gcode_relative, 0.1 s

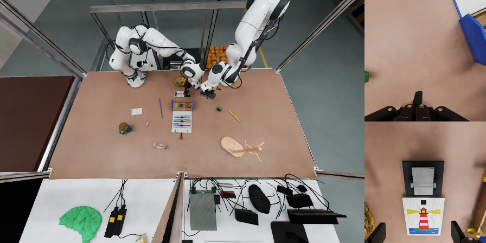R 160 31 63, -3 -42 -91, 100 -3 -2, 89. L 299 259 139, 0 0 -100, -46 -89 0, 0. Camera 859 38 1039, -33 -2 -94, 0 100 -2

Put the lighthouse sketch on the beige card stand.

T1 G91 G1 X0.0 Y0.0 Z0.0 A-0.2 B0.0 C0.0 S89.0
T2 G91 G1 X-0.4 Y0.4 Z1.2 A-0.1 B-0.1 C-0.1 S0.0
